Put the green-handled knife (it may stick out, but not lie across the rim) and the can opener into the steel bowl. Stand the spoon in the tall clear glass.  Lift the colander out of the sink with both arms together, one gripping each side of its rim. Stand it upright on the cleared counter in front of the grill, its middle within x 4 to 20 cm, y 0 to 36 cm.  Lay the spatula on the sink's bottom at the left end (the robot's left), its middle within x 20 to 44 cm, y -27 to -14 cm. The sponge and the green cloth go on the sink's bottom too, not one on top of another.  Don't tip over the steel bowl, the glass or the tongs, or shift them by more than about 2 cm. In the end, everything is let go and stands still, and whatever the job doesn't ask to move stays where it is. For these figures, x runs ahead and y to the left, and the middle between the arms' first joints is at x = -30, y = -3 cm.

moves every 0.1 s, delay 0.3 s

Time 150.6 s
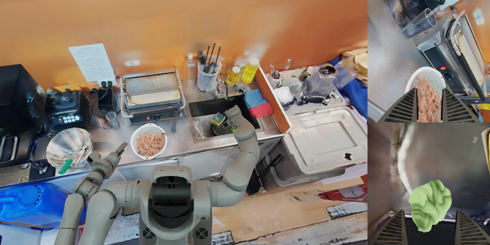C559 R616852444536591521460494592088e586733350 L427772367521557579547423543042e405704216

R497504497
R498503497
R498503497
R499502498
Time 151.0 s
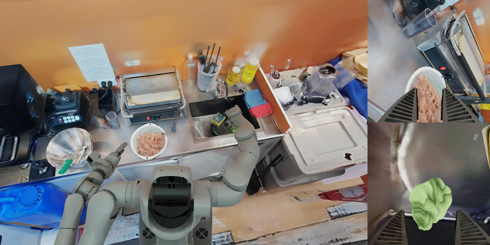C559 R617852444536591521461494592088e586733350 L427772367521557579547423543042e405704216

R501501498
R501501498
R501502498
hold
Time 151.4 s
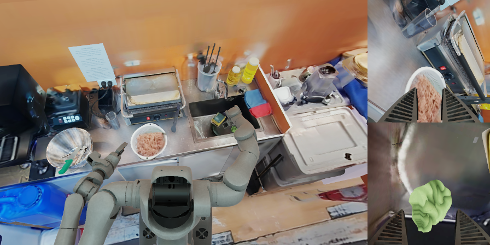C559 R616852444536591521460494592088e586733350 L427772367521557579547423543042e405704216

hold
R499502499
R499502498
R499502498
